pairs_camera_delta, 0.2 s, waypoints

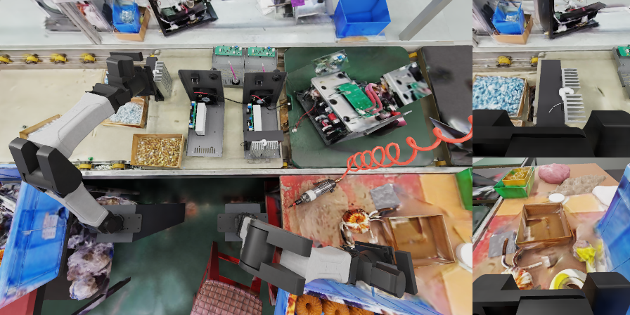R 443 320 633, 84 11 54, 1 98 -21, 37. L -351 -284 767, 1 -59 81, 100 1 0, 37. Camera 853, 0 -23 -97

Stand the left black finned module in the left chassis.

R: position x=+0 y=+0 z=+0 rotation rx=+0.0 ry=-0.1 rz=-0.1 | L: position x=-1 y=-10 z=-36 rotation rx=+2.4 ry=+0.0 rz=-0.5 grip=-37
